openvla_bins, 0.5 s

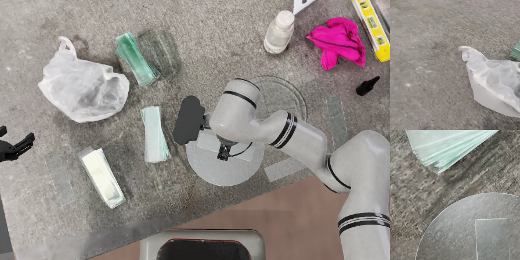R 75 38 863, 3 23 97, 27 -94 22, 38. L -400 12 782, 23 -50 84, 97 23 -13, 62. Camera 880, -2 -23 -97

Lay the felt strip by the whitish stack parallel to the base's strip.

137 118 124 129 135 158 112 145 156 146 68 118 83 110
